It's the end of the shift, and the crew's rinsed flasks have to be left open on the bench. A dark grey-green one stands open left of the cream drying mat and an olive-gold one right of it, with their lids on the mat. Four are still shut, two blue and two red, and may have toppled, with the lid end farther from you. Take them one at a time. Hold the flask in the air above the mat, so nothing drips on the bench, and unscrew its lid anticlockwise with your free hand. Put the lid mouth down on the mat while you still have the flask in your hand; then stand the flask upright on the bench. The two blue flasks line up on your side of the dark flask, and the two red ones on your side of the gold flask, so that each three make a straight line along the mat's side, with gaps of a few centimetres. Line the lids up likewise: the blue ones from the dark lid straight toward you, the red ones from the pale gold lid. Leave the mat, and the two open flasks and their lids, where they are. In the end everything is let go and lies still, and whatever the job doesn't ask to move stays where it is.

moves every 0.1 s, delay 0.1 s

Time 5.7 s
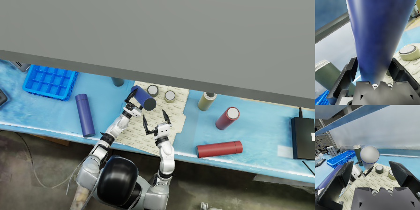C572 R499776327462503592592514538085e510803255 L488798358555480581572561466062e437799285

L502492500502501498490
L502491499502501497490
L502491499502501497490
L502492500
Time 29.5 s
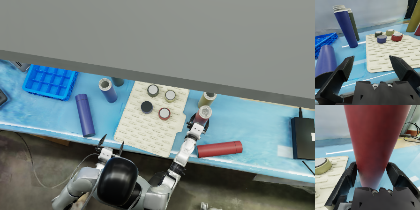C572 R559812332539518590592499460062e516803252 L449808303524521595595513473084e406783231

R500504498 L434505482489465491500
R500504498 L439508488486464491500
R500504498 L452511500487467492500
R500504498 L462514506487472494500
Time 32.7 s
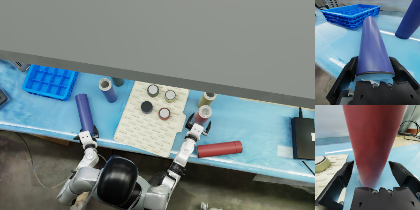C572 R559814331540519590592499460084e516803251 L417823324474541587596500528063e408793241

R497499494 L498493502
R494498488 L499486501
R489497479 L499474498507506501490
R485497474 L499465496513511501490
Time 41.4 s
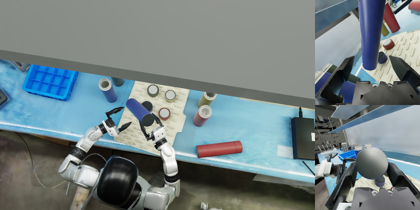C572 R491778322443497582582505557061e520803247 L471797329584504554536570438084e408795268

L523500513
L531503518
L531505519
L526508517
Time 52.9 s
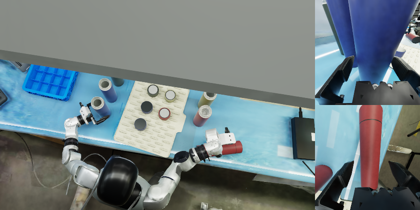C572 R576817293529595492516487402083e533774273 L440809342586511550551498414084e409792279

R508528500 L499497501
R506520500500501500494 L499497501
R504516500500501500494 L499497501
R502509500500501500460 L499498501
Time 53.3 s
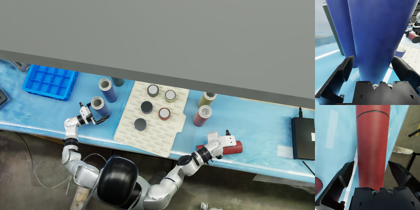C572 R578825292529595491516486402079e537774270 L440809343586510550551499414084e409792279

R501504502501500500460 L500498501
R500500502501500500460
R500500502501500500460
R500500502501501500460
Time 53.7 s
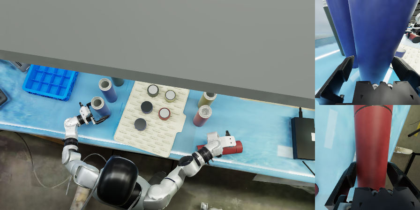C572 R579826292529595491516486402062e538774269 L440808343586510550551499414084e409792279

R500500502501501500460
R500493501 L494499497
R500486501 L488499494
R500477502502499496490 L479499488
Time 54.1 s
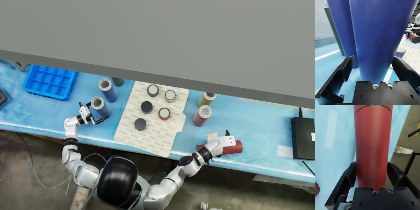C572 R578825292529595491516485402062e536775270 L439808342586510550550500414084e408791278

R501471504504499492490 L473500485
R500470507507497486490 L470497480501500499500
R504469503508497481490 L470495476
R502470504509494476490e471527503 L478487462504503497500
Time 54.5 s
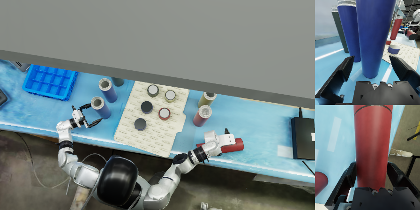C572 R577818294540591497517489402062e530781272 L429807336586509550550499414084e405790272

R503466505510493471490e473529496 L487479450507505496500
R500464505511489467490 L504468443513511496500
R498461504512487464490 L517461442516515496500
R490459509514482464490 L534458449519521498500e487484471
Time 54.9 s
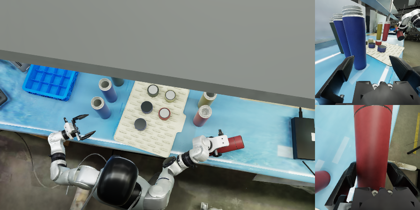C572 R577811292568573509524490403062e521793266 L428799316591502541541506409084e399788261

R483458513515479466490 L543459455519525501500e488481484
R475460514514476468490 L555461470519529505500
R469462513513474469490 L560464479517530507500
R463465513511472471490 L560469494515529511500
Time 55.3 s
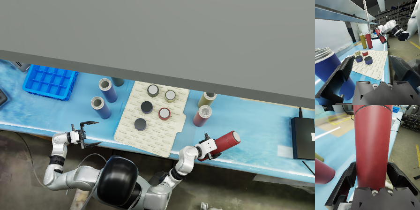C572 R571802294583541538546489412062e518803248 L445784305600499508508531405084e396782261

R459467512510471472490 L557473504513527513500
R453471512509470474490 L547479513509522513500
R449474511508470475490 L538485517506518513500
R444477512508469476490 L524494515501512511500
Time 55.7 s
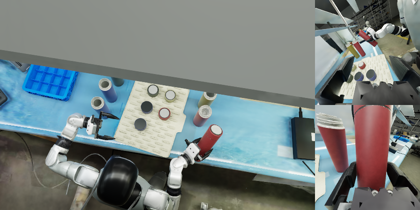C572 R557796297572515568569476432062e520803228 L464772308597513478474547416084e399778279

R442479512507469476490 L515499513500508509500
R439482513506469476490 L506505508498503506500e506491513
R438486513505470476490 L502504505498500503500e501492506
R435491513504470477490 L499504502
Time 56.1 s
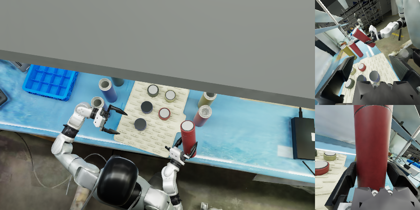C572 R537791302541495591581457461062e525797218 L467772311593522471463544418084e403775288

R434494513503470477490
R432496514503470477490 L500500502
R432497515503471477490 L500500502
R437500514503474479490 L500500502
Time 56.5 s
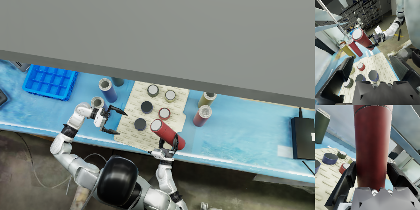C572 R513790309501487599576436491062e530795222 L467772311593521471464544418084e403774288

R443501512502476481490 Le498493501
R460502508502483486490 Le498492501
R474500505502489491490
R490499502502496496490
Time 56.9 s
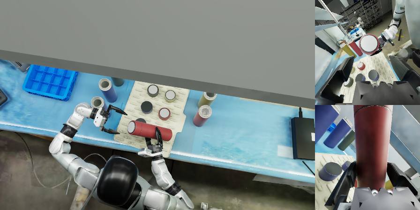C572 R497791313474489596562422508062e533796230 L467773311593521471465543417084e402773288

R497496501
R502494500
R503493501503501501490
R503492501503502501490
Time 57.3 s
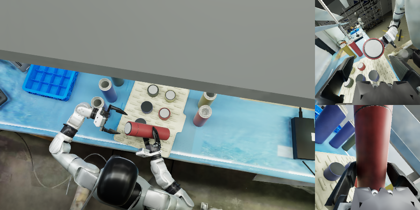C572 R495792313472490595561421510062e533796231 L467772311593521471465544417084e402773288

R503492501503502501490
R504494501502502500490
R504496500
R502497500
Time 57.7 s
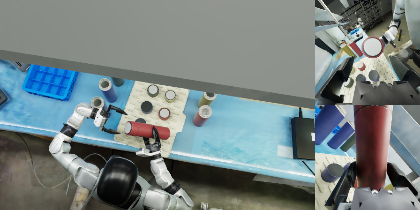C572 R496791313473488595561421507062e532797231 L467772311593521471465544417084e402772288

hold
hold
hold
hold
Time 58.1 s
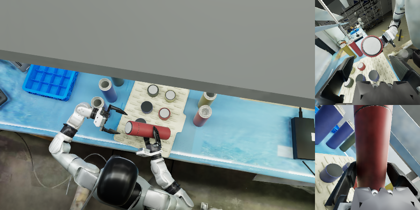C572 R496790313473488596561421507062e532797231 L467772311593521471465544417084e402772288

L505498496
L511496491
L522499487
L529504486
L527507489501500501494
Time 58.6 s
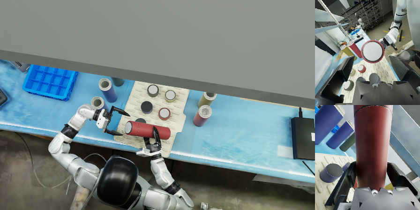C572 R496790313473488596561421507062e532797231 L473771308594520472466544417084e402772288

L520508492501500501494
L511506496500500501460
L505504497500501501460
L502503499500500501460
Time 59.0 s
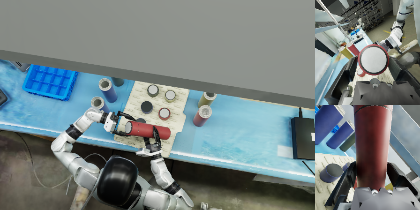C572 R496790313473488596561421507062e532797231 L478772307594520472466544417062e404773289

L501502499500501501460
L501502499500501501460
L501502498500501501460
R499501499502501500490 L500502499497497501490
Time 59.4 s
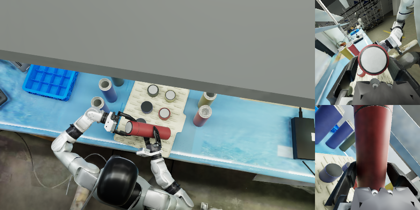C572 R496790313474488596561421507062e532797231 L478772307594520472465544417062e403773289

R499500499503502501490 L499501499494494500490
R500500499507505500490 L498499500487487500490
R501498499510508500490 L498496501481482499490
R502498498514511500490 L497494502475477498490
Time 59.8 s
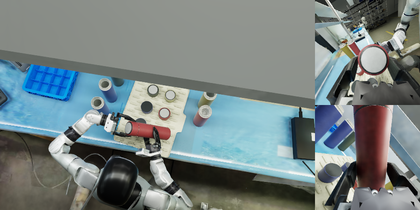C572 R496791313478482596561421500062e530798231 L478773306597518482477534409062e400771285

R504498497515513500490 L497493503473475497490
R505498497515513500490 L497493504473474497490
R506498497514513500490 L497493504474475497490
R507499498513513500490 L496492505476478497490
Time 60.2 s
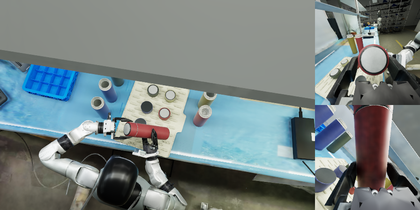C572 R495790312489466593561423480062e525802232 L477771307599514506506503400062e394764278

R508499498511512500490 L496491505479480497490
R509500499509511500490 L494490506483484497490
R509501499508510500490 L492489506486486497490
R503499499507507500490 L491489504489489498490
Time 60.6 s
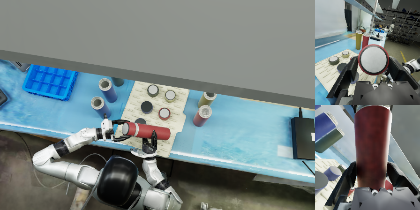C572 R497790312500456590557426464062e521804234 L475769309596515523526479406062e392758273

R502498498506505500490 L490489503491491499490
R501499498504503500490 L490489503493493500490
R500499499503503500490 L490490503495495500490
L493493502497497500490
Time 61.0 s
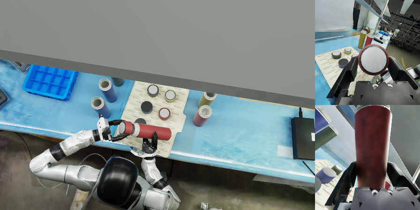C572 R498789311504451587556429457062e519804235 L472766310594517530534470411062e391758269

R499502500 L496496501
R499503500 L498499501
R499503500 L498500502
R499502500 L498500502
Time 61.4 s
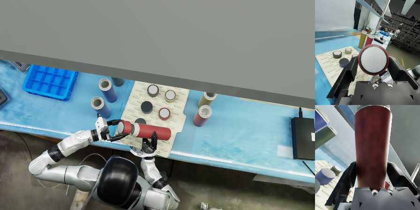C572 R497789311505450587555429456062e519804235 L472765309594518530534470411062e390758267

L498500502
L499500502
hold
hold
